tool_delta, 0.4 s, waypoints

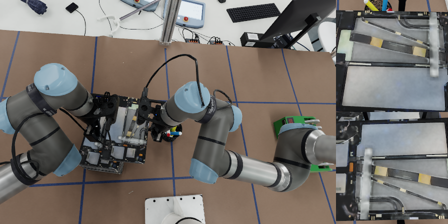R 62 723 219, -24 97 0, 8 2 100, 0. L -110 731 228, 24 97 -4, -7 -2 -100, 88. Camera 980, 16 92 37, 99 -17 0

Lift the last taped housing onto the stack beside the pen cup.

R537486514500502498500 L470507500498501501500
